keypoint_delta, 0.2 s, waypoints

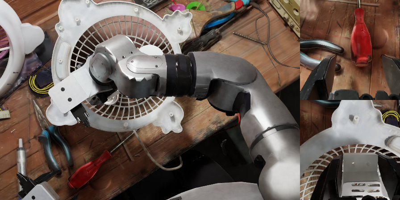R -122 664 173, -40 91 -7, -57 -19 80, 40. L -169 735 -1, 55 65 53, 63 9 -77, 54. Camera 782, 0 97 23, 100 0 0

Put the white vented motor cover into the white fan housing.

R498498501489496515508502488 L501501496501497502500499501
